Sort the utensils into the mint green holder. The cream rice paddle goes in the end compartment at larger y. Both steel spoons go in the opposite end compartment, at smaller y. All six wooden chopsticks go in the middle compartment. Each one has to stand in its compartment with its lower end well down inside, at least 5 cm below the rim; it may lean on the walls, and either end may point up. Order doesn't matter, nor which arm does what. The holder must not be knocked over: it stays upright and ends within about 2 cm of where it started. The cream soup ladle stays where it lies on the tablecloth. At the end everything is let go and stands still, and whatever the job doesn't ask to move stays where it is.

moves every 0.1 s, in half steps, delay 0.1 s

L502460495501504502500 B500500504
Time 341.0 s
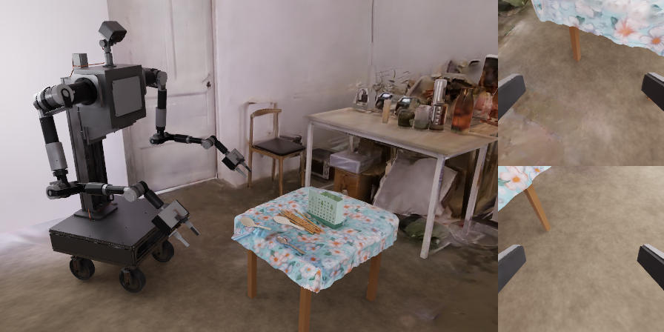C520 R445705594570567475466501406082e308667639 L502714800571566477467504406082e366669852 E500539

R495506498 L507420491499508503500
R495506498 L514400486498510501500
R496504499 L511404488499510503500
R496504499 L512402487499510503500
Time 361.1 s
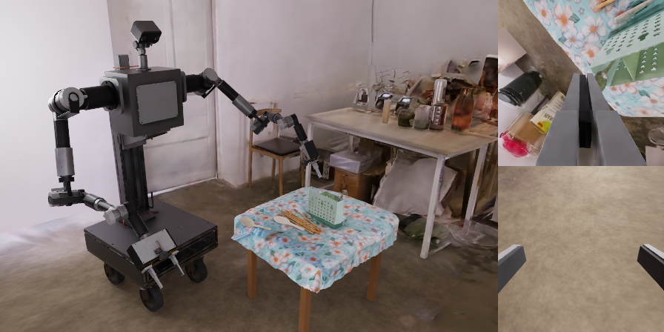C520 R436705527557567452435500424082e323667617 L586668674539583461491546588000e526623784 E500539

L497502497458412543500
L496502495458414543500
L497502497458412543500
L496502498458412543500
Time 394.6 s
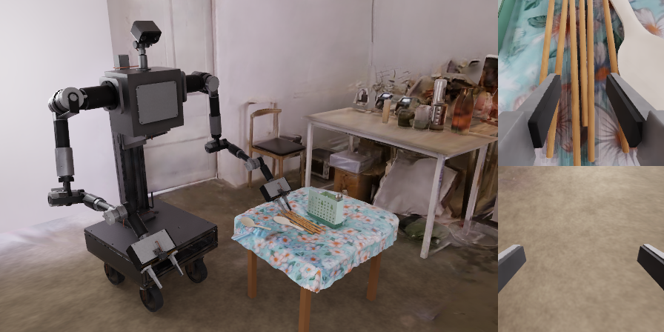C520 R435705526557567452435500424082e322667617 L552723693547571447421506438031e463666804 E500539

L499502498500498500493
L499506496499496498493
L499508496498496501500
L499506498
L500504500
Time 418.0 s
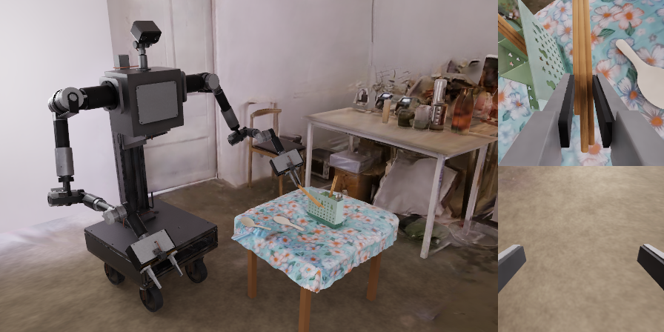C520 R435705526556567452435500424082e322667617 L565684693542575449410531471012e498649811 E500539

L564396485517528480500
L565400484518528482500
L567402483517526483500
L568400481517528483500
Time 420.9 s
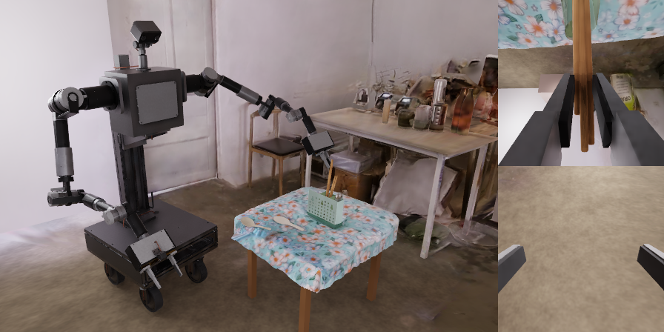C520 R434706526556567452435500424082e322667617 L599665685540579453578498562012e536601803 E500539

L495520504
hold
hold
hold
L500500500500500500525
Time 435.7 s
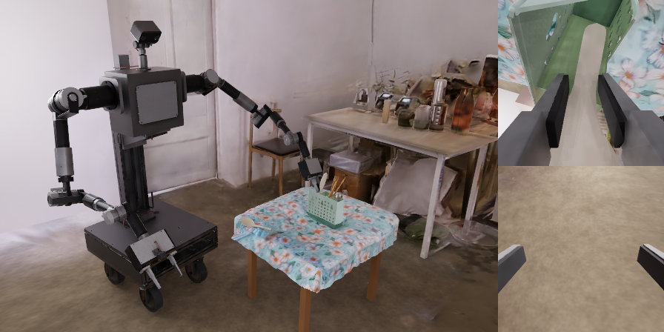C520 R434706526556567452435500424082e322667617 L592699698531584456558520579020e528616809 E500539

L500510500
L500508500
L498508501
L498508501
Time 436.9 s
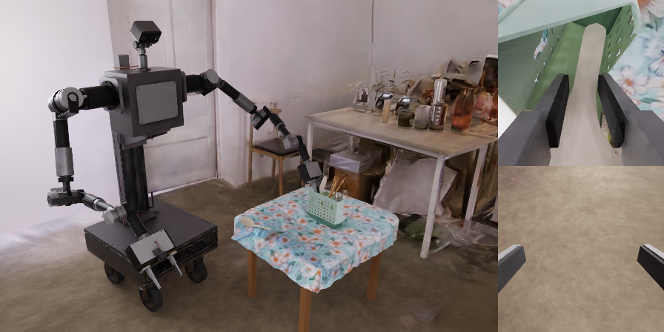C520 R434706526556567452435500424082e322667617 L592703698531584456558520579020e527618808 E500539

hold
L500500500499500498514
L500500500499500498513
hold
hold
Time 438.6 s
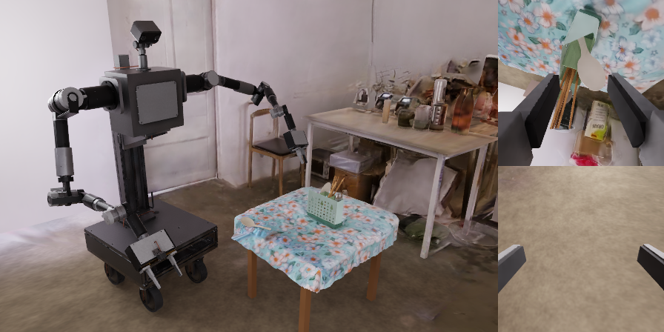C520 R434706526556567452435500424082e322667617 L575666722532583455559520578033e525587839 E500539

hold
hold
hold
hold
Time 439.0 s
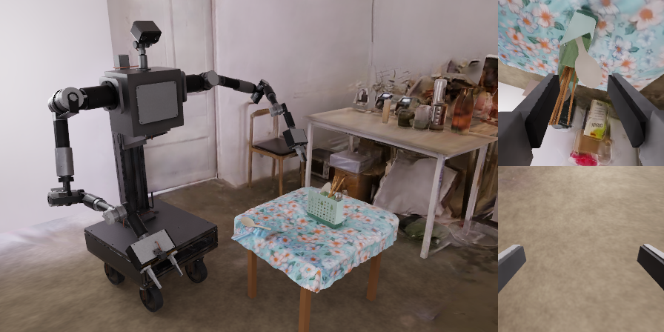C520 R435706526556567452435500424082e322667617 L574665723532583455559520578033e524585841 E500539

hold
hold
hold
hold
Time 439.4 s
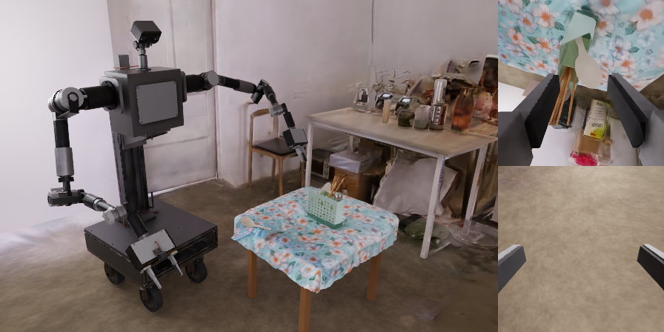C520 R435706526556567452435500424082e322667617 L574665723532583455559520578033e524585841 E500539

hold
hold
hold
hold
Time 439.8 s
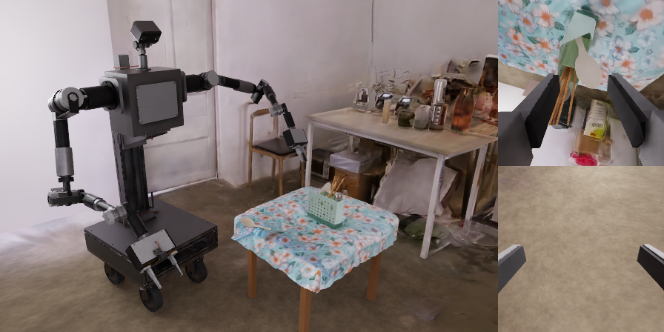C520 R435706526556567452435500424082e322667617 L574665723532583455559520578033e524585841 E500539

hold
hold
hold
hold
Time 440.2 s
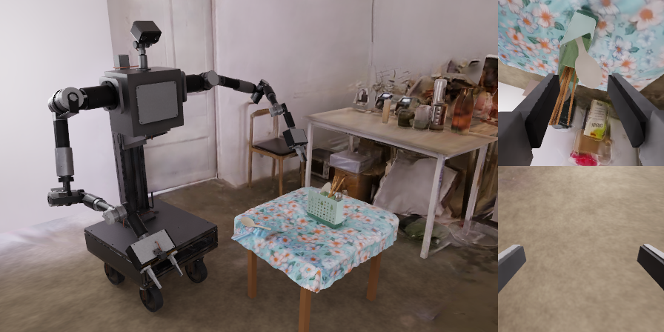C520 R435706526556567452435500424082e322667617 L574665723532583455559520578033e524585841 E500539

done
